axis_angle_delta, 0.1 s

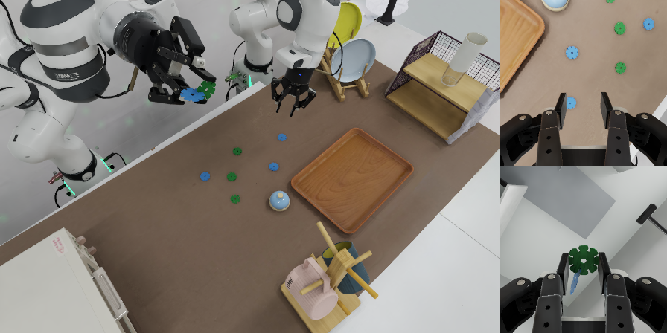R 564 -201 634, 100 5 4, -6 60 80, 32. L 405 168 203, 1 -32 -95, -78 -59 20, 43. Camera 877 -376 957, -42 36 -83, 65 76 -1

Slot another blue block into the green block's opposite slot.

right position: -0.3 0.0 0.4; rotation: 0.99 -0.06 0.09 10.9; gripper: 0.0
left position: -2.5 2.4 -4.1; rotation: 0.98 -0.13 0.13 7.0; gripper: 4.2
